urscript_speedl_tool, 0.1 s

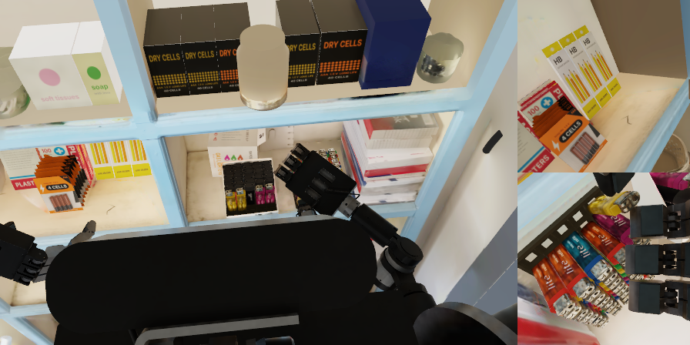R 81 877 638, 14 88 45, 19 43 -88, 21, tips -111 -70 127, -96 -95 122, -72 -113 124, -50 -132 117. L -507 799 497, -6 35 93, 100 -1 7, 114, tips -112 41 144, -161 174 130, -136 196 129, -109 216 122. Camera 950, -2 78 63, 100 2 0

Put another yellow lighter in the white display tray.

speedl(in_tool([0.002, -0.007, -0.008, 0.00, 0.00, 0.00]), a=5) # right
rq_move(209) # right
set_thumb([0.000, 0.000, 0.000]) # right
set_index([0.000, 0.000, 0.000]) # right
set_middle([0.000, 0.000, 0.000]) # right
set_ring([0.000, 0.000, 0.000]) # right
speedl(in_tool([0.000, 0.000, 0.000, 0.00, 0.00, 0.00]), a=5) # left
rq_move(0) # left
set_thumb([0.000, 0.000, 0.000]) # left
set_index([0.000, 0.000, 0.000]) # left
set_middle([0.000, 0.000, 0.000]) # left
set_ring([0.000, 0.000, 0.000]) # left
